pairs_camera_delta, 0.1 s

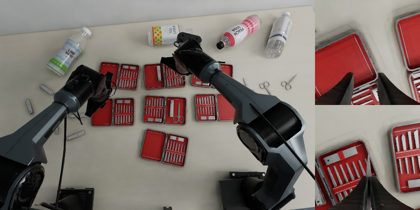R 97 -138 688, 9 -3 100, 96 27 -8, 5. L -203 -26 665, -14 15 98, 41 -89 20, 28. Camera 702, -1 -24 -97

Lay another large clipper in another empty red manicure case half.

R: position x=-46 y=+1 z=-3 rotation rx=+1.1 ry=-2.0 rz=-7.7 grip=-5 | L: position x=-26 y=+17 z=+0 rotation rx=-0.5 ry=-1.1 rz=-8.4 grip=-1
